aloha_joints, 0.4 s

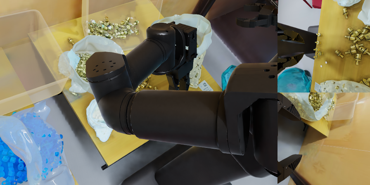R joints 17 -10 -39 -110 10 26 63, 376 -450 192, 77 29 -56, 36 -93 1, 94. L joints -49 26 -85 -97 166 12 87, 208 -7 137, -49 -7 -87, 15 -99 -1, 29. Camera 51 522 884, 26 -46 -85, -56 -79 25
[-0.863, 0.456, -1.482, -1.693, 2.904, 0.208, 1.516, 0.30, 0.297, -0.175, -0.677, -1.911, 0.168, 0.453, 1.104, 1.00]

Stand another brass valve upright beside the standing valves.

done
